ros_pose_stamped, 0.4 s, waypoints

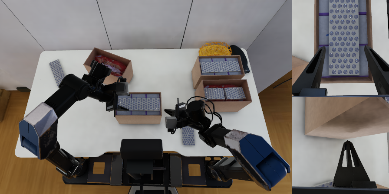R 243 -94 83, 47 70 -54, 77 -1 64, 0. L 250 80 171, 1 -66 -75, -100 -2 0, 66. Camera -12 -16 861, 38 2 -92, 2 -100 -2
right_pose: {position: {x: 0.2430, y: -0.0936, z: 0.0832}, orientation: {x: -0.527, y: -0.702, z: -0.478, w: 0.027}}
right_gripper: {position: 0.0000}
left_pose: {position: {x: 0.2504, y: 0.0798, z: 0.1712}, orientation: {x: 0.668, y: -0.655, z: 0.251, w: 0.249}}
left_gripper: {position: 0.0656}

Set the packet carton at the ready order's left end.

right_pose: {position: {x: 0.2431, y: -0.0939, z: 0.0830}, orientation: {x: -0.531, y: -0.702, z: -0.473, w: 0.026}}
left_pose: {position: {x: 0.2513, y: 0.0777, z: 0.1746}, orientation: {x: 0.664, y: -0.656, z: 0.253, w: 0.254}}
left_gripper: {position: 0.0658}
